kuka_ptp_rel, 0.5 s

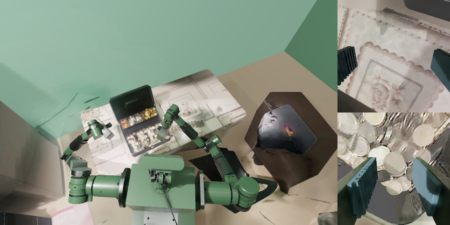R joints 156 -102 -134 -74 45 119 -4, 423 24 41, 5 10 -99, 91 -42 1, 38. L joints -117 -55 122 -142 -42 123 -16, 408 411 90, 31 1 -95, -63 -75 -21, 86. Camera -160 -31 1245, 54 2 -84, 6 -100 1

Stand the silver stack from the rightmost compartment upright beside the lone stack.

R: PTP_REL {A1 -0.58, A2 0.07, A3 -0.51, A4 0.08, A5 -0.25, A6 -0.72, A7 -0.05}
R: GRIP(37.6)
